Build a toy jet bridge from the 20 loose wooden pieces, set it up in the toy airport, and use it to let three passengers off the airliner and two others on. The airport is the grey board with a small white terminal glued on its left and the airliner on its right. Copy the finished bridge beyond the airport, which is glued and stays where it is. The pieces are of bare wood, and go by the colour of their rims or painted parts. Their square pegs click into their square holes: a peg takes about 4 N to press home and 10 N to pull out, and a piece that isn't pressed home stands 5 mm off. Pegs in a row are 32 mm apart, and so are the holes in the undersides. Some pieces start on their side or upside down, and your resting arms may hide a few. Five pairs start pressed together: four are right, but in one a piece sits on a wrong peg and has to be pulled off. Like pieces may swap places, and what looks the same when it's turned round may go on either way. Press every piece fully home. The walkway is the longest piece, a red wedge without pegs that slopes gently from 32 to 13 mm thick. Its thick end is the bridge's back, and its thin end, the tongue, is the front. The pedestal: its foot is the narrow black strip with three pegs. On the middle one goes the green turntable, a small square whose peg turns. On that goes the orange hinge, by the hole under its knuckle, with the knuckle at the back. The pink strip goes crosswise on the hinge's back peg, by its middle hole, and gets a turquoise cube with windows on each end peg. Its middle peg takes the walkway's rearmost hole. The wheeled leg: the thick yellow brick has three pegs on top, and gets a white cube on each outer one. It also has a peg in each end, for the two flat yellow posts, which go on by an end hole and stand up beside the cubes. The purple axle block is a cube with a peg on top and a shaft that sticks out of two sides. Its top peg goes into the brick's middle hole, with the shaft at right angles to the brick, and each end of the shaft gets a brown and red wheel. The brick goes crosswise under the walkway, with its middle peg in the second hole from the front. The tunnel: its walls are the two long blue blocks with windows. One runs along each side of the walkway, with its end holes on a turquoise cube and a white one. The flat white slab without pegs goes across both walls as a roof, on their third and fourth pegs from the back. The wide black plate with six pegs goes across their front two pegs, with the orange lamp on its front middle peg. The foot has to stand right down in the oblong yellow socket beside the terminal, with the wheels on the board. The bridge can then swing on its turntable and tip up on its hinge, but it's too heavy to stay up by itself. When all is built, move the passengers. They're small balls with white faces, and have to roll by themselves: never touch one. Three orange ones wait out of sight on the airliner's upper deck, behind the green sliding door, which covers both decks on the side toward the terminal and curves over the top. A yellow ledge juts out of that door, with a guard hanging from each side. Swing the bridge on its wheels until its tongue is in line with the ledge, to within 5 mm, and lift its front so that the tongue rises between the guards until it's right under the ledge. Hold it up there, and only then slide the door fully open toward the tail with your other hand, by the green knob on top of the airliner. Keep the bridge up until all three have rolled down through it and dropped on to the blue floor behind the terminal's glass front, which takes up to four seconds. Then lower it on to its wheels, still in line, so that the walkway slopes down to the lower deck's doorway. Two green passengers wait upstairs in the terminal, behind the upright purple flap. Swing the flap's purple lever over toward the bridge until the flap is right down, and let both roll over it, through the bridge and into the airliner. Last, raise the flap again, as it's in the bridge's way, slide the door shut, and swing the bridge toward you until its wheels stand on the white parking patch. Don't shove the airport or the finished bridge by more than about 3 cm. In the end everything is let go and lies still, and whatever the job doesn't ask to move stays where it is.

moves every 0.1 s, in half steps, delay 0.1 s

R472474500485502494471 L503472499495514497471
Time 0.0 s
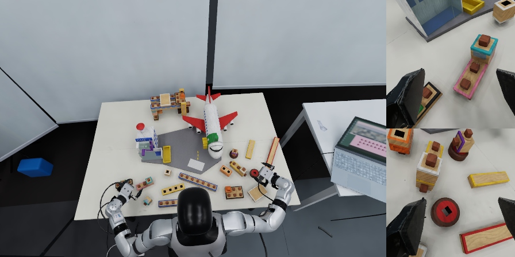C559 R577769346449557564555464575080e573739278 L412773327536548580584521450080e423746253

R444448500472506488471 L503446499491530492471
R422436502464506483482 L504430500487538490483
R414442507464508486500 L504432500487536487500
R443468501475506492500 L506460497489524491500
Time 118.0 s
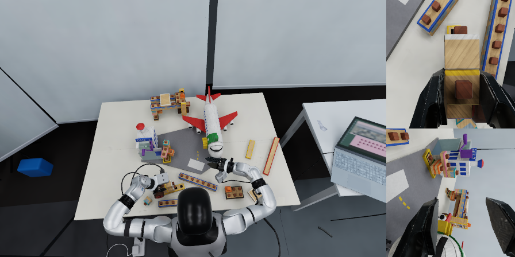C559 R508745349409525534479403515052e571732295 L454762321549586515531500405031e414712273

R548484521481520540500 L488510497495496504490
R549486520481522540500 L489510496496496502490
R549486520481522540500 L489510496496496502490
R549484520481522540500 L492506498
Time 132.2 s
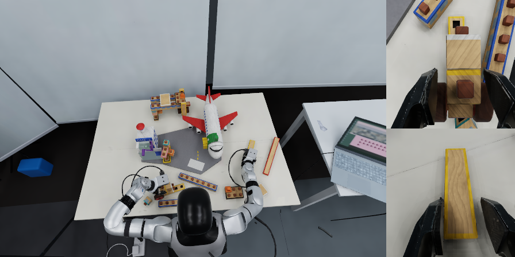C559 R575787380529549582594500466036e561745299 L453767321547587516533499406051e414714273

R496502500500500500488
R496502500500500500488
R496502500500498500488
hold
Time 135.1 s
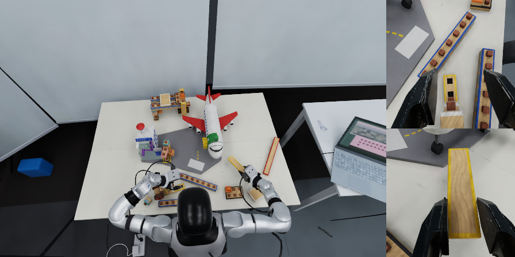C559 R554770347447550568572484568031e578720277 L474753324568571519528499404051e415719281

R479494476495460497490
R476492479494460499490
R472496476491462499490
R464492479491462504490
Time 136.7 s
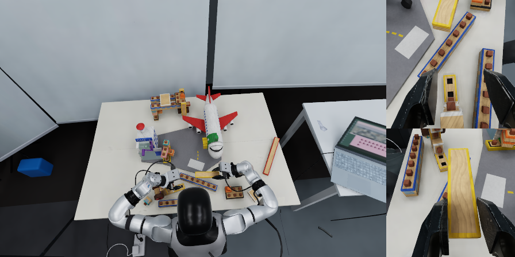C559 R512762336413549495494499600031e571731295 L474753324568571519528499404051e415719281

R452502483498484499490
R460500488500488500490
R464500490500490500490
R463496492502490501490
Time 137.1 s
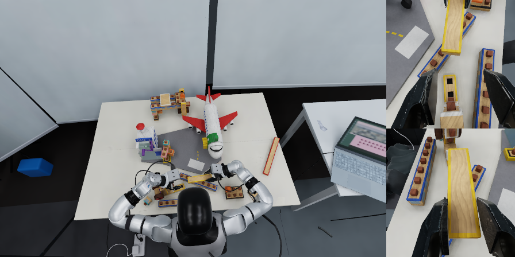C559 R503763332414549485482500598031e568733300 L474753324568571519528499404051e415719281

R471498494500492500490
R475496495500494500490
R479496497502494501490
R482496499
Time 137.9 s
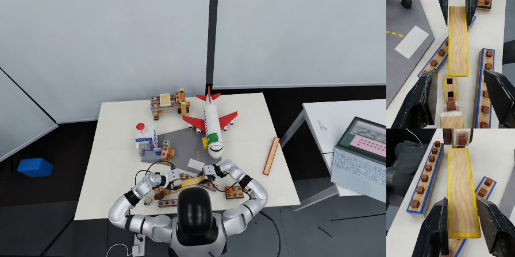C559 R495763329417550477474500596031e564735304 L474753324568571519528499404051e415719281

R494492503
R495492504
R497492505
R497492505
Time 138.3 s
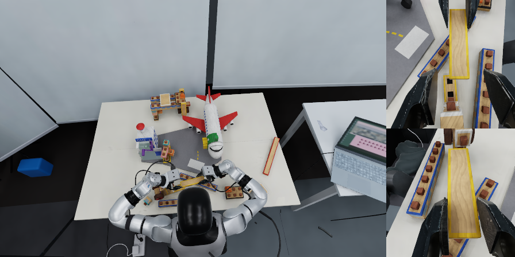C559 R494763329417550477473500596031e563736304 L474753324568571519528499404051e415719281

R497492505
R497492505
R500492504
R500494504
R499496502
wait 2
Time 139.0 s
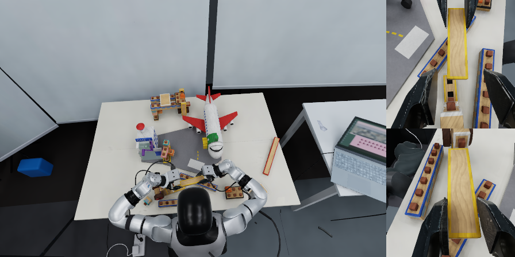C559 R494763330416550477474500596031e563736304 L474753324568571519528499404051e415719282

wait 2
L505514503
L510528503
L511534504
L509530505
L507524504
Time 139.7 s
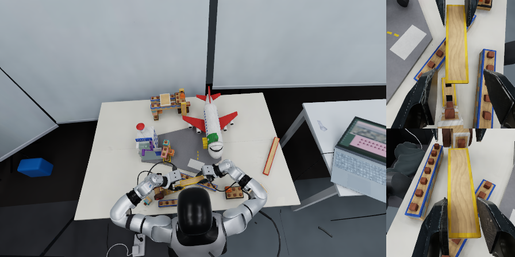C559 R494763330416549477474500596031e563736304 L476757324568571518527498404051e416721283

L505520503
L505518503502502501500
L505516503
L504516505
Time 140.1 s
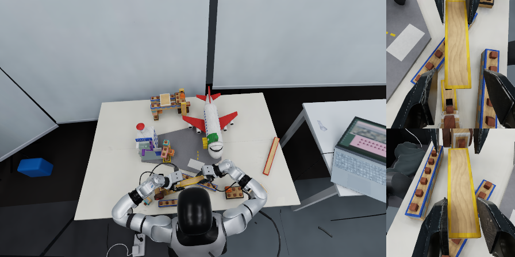C559 R494763330416549477474500596031e563736304 L478760324568571517526498404051e416724284

L502516504
L501512503
L499508502
L498502503
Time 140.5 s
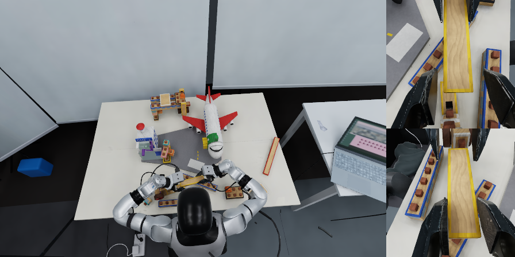C559 R494763330416549477474500596031e563736304 L478762324568571517526498403051e416725284

hold
hold
L499502502502500501467
L500500500502500501467
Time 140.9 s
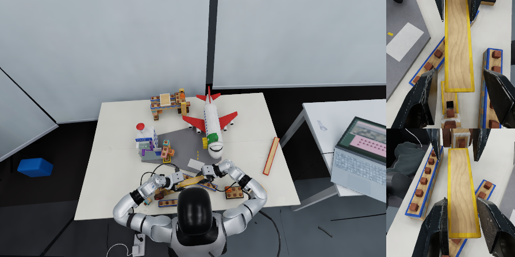C559 R494763330416549477474500596031e563736304 L478762325568571518526499404045e416725284

L500500500500500500479
L500500500500500500488
L500500500500500500488
L500500500500500500488
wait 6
R500500500500498500521
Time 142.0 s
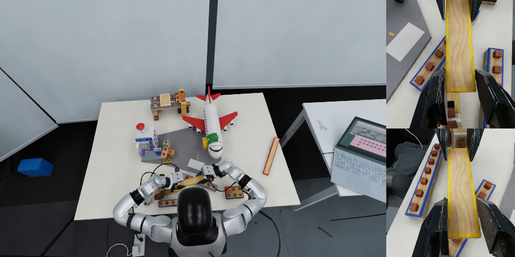C559 R494763330416549477474500596031e563736304 L478762325568571518527499404031e416725284

R500500500500498500521
R502500501500498500516
hold
hold
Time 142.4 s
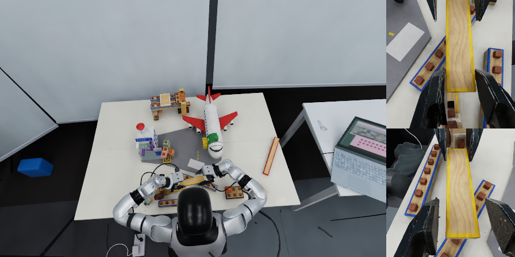C559 R494763330416549477474499596051e563736304 L478762325568571518527499404031e416725284

hold
hold
R506490501 L475484495
R512478503500502500500 L451468492
R512476503 L452462495
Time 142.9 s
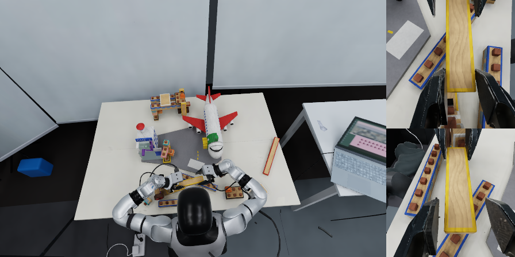C559 R495762330416550477473499596051e563735305 L475762324567572518527499404031e416724283

R520458502 L454448496504498498490
R527444505 L446440493502496497490
R523454504 L447448494504492498490
R509476501 L470460499503496495490
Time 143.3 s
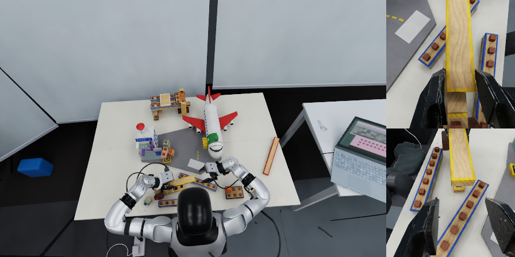C559 R499756331416550478474499597051e565732304 L465755323566573520530499405031e414714274

R501492498 L486474501503498495490
R500496500 L486482504502496497490
R500496500 L485488502504496498490
R500496500 L491496504
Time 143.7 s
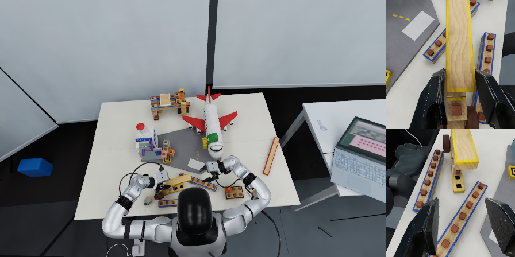C559 R499754331416549478474499597051e566730304 L461752322566572521532499405031e415709270

L495506504
L498512503
L496510502
L496504502
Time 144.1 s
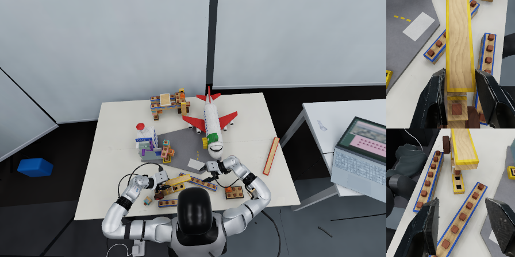C559 R499754331416549478474499597051e566730304 L461752322568570522532499405031e415708270

L496502502
L496500502
L496500502
hold
L496500502
hold
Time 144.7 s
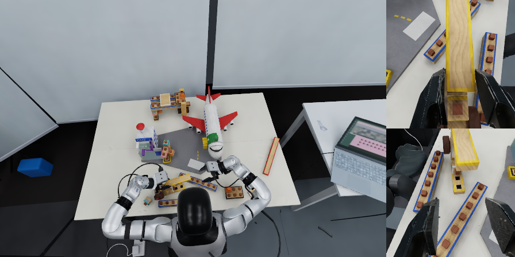C559 R499753331416549478474499597051e566730304 L461753322568570522532499405031e415708270

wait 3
L482500494
L468500491
L464498490
L484494495
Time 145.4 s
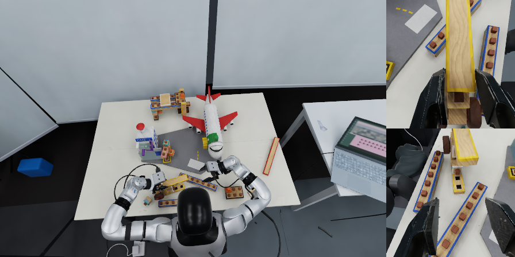C559 R499753331416549478474499597051e566730304 L456753322566572523533500406031e416705268

L487498495498502496490
L485502494
L481504493
L482502494
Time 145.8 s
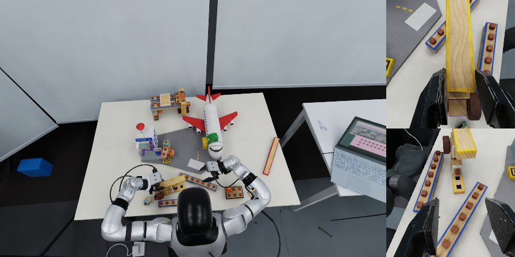C559 R499753331416549478474499597051e566730304 L453753321567571522532499405031e416703268

L487502495
L493508496
L497514498
L498512499
